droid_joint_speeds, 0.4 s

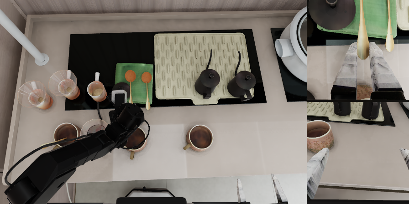R joints 0 2 -2 2 4 -3, 130 -322 136, 98 7 -17, 7 -100 4, 101. L joints -44 112 -64 -5 26 -37, 379 69 76, 70 -12 -70, 0 -98 17, 16. Camera 154 -1 853, 30 -1 -95, 0 -100 1

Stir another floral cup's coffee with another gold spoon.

[0.00, 0.00, 0.00, 0.00, 0.00, 0.00, 0.00, -0.07, -0.04, -0.75, 1.28, -0.27, -0.69, 1.00]
